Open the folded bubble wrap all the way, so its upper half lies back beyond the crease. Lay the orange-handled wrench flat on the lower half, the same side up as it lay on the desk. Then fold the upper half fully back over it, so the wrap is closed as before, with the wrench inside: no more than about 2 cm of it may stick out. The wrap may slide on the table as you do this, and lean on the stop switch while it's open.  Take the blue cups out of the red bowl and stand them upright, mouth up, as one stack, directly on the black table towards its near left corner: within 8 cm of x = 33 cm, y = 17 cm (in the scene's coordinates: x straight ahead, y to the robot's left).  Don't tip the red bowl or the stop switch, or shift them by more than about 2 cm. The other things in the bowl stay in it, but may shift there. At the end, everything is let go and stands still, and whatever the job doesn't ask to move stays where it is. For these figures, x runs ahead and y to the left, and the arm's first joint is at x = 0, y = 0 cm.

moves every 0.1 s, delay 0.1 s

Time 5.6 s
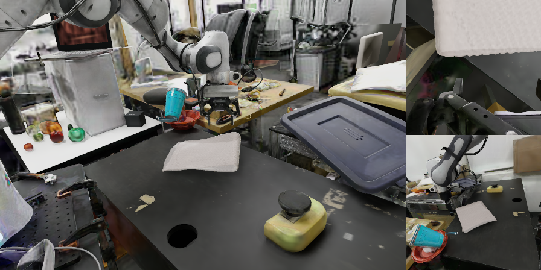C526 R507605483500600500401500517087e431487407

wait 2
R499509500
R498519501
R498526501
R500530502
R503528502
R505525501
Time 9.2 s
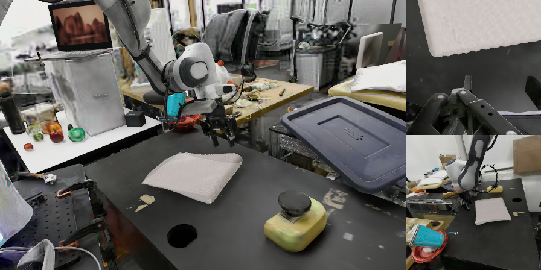C526 R508608448522596480428529563067e419472408

R505489487485518483489
R508492488485518483495
R511495489484518483488
R513496490484517483493
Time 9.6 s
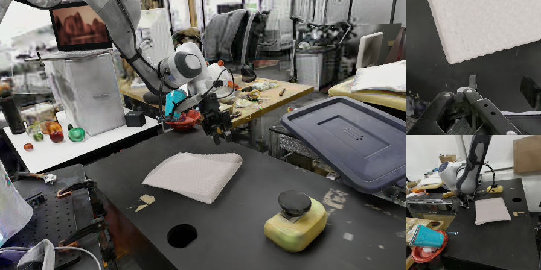C526 R508604446530588462445548568057e412474416

R515498491483517483489
R516499491483517483495
R516501491482516483491
R516503491482516483495
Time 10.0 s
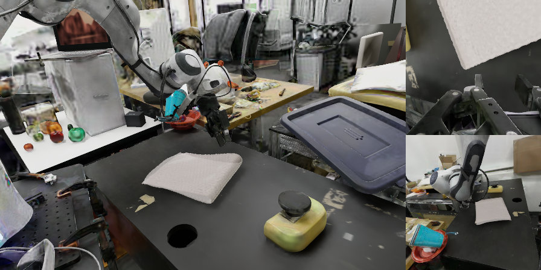C526 R509603444533576444463565566044e409483424

R515506492481516483493
R514508493482515484500
R513509496486511487500
R511510497490509490500
